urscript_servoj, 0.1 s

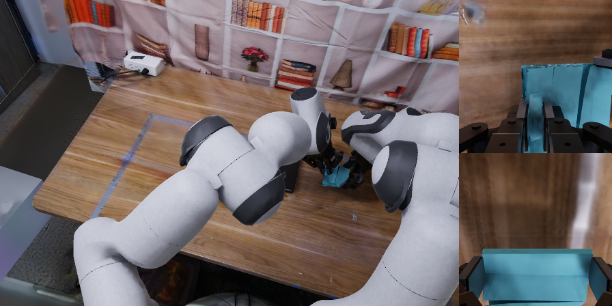R joints -14 30 13 -117 22 144 24, 587 -208 57, -1 34 -94, -100 0 1, 72. L joints -51 45 24 -95 -54 137 -39, 591 -146 59, 0 -36 -93, 0 -93 36, 9. Camera -228 -53 1157, 58 16 -80, 28 -96 1
servoj([-0.2430, 0.5242, 0.2342, -2.0483, 0.3914, 2.5047, 0.4253]) # right
rq_move(38) # right
servoj([-0.8843, 0.7825, 0.4155, -1.6641, -0.9477, 2.3876, -0.6776]) # left
rq_move(228) # left

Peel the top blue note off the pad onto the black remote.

rq_move(158) # right
servoj([-0.8872, 0.7800, 0.4172, -1.6714, -0.9457, 2.3906, -0.6773]) # left
rq_move(255) # left
